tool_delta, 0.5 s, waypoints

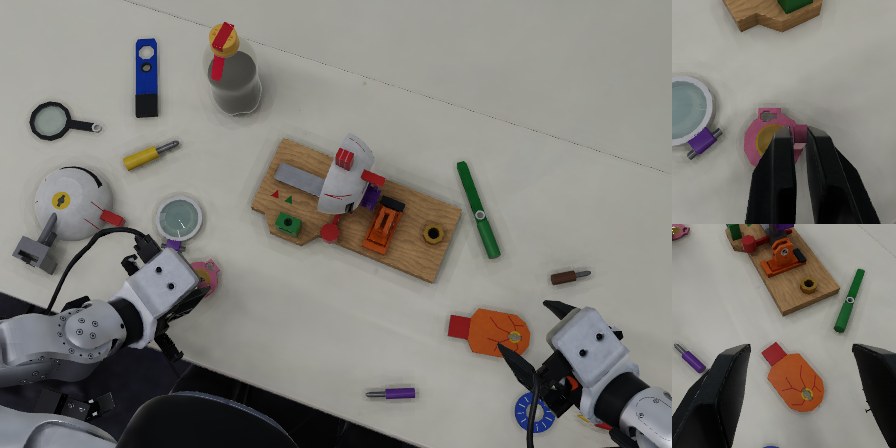R 188 809 108, -54 57 61, 75 1 66, 57. L -150 903 166, 57 70 43, 61 -1 -79, 6. Camera 941, 0 97 26, 100 0 0

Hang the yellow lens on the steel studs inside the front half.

R500500500500500500499 L543492484494503491494
